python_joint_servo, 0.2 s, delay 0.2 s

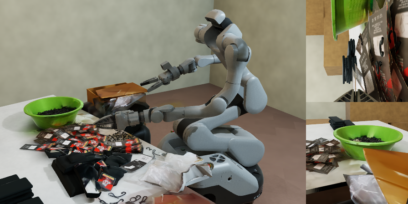R joints -127 2 8 -162 5 -16 6, 345 -256 170, 94 1 -35, 1 -100 1, 119. L joints 43 2 27 -79 84 12 -2, 719 2 77, 96 -24 -13, -12 4 -99, 1. Camera 1026 1745 842, -32 -88 -34, -94 34 0
right.servo_j([-2.213, 0.042, 0.134, -2.836, 0.082, -0.281, 0.098])
right.gripper.move(0.119)
left.servo_j([0.746, 0.040, 0.471, -1.386, 1.469, 0.214, -0.043])
left.gripper.move(0.001)

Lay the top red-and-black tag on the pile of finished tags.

left.servo_j([0.707, 0.009, 0.474, -1.306, 1.461, 0.214, -0.007])
left.gripper.move(0.000)
